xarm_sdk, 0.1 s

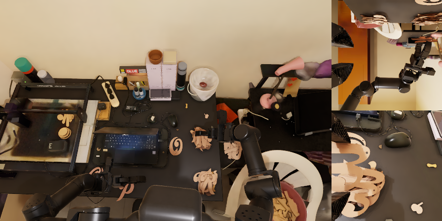R 496 -189 120, 24 44 -87, 4 -90 -44, 84. L 219 138 201, 11 -99 1, 0 1 100, 28. Camera 70 9 1344, 43 2 -90, 3 -100 -1
right.set_servo_cartesian([496.1, -189.2, 119.6, -153.0, -13.3, -3.9])
right.set_gripper_position(682)
left.set_servo_cartesian([218.8, 138.0, 200.7, 89.7, 0.1, 6.2])
left.set_gripper_position(229)

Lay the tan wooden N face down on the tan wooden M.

right.set_servo_cartesian([512.9, -198.8, 100.9, -159.6, -13.6, -1.8])
right.set_gripper_position(601)
left.set_servo_cartesian([218.1, 146.0, 199.8, 90.1, 0.1, 6.3])
left.set_gripper_position(237)
